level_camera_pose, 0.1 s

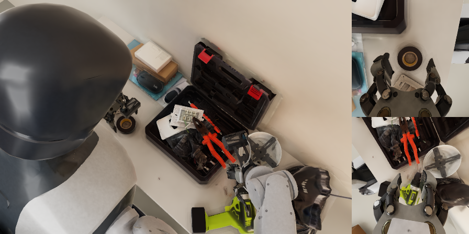R 186 1037 343, -19 82 54, 95 1 32, 51. L -187 1173 553, 41 85 -34, -65 0 -76, 89. Camera 1211, 0 90 44, 100 0 0
R546759336481582554595501532051 L453793388541585466435500424089

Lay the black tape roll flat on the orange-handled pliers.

R546759336481582554595501532050 L453795388541585466435501424090
